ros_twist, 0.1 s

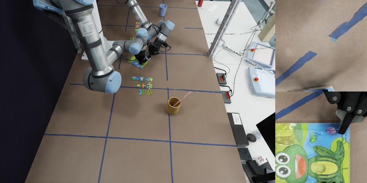R 380 -154 15, 0 0 -100, 86 -52 0, 12. L 450 -77 19, -49 -43 -76, 66 -75 0, 0. Camera 408 -1134 1004, -3 57 -82, 100 5 0

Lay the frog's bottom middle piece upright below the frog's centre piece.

right_twist: {linear: {x: -0.010, y: -0.011, z: 0.028}, angular: {x: 0.01, y: -0.01, z: -0.02}}
right_gripper: {position: 0.000}
left_twist: {linear: {x: 0.000, y: 0.000, z: 0.000}, angular: {x: 0.00, y: 0.00, z: 0.00}}
left_gripper: {position: 0.000}
